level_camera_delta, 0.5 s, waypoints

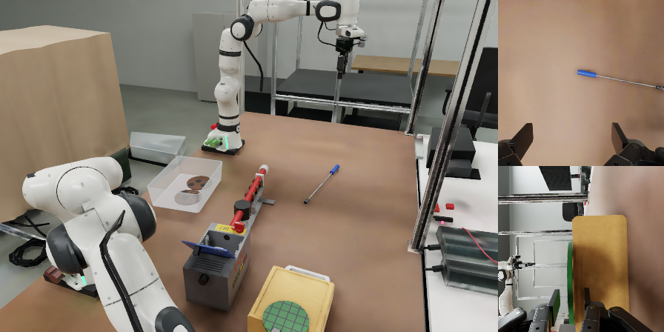R 65 809 590, 52 3 86, -2 100 -3, 34. L 427 406 1647, 2 100 0, -37 1 -93, 90. Camera 890, 0 47 88, 100 0 0

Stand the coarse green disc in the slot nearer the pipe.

R503499504499500500466
